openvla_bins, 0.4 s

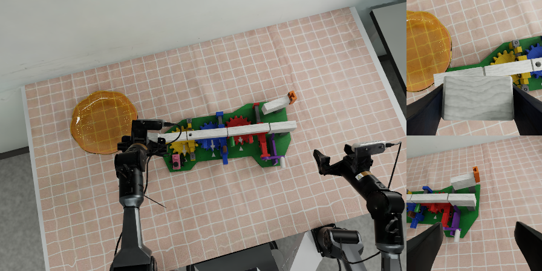R 373 47 941, -23 -49 84, 97 -15 18, 91. L -175 19 1019, 2 -20 98, 100 5 -1, 76. Camera 1180, 0 -26 -97

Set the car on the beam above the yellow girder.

128 128 128 128 128 128 226 112 125 149 133 124 111 88
